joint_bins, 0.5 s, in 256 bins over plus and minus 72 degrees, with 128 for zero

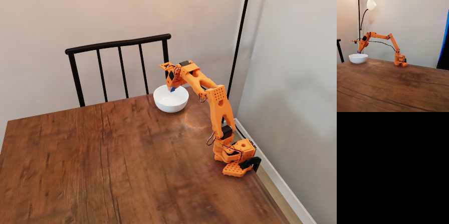R joints 76 31 -37 66 -87, 63 -315 93, 10 -48 -87, 97 22 -1, 19. Camera 316 393 648, -23 -71 -67, -95 31 0

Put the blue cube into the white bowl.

128 143 140 106 128 0
